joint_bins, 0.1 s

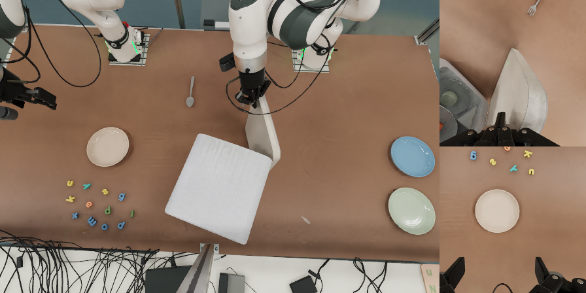R joints 2 5 0 -87 -5 88 3, 566 -520 432, -9 -9 -99, 1 -100 8, 89. L joints -19 10 -27 -97 22 106 94, 489 143 349, 18 19 -96, -56 82 5, 0. Camera 873 36 1030, -32 -1 -95, -4 100 0

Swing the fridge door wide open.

128 128 128 128 128 128 128 255 130 124 128 123 128 130 133 0
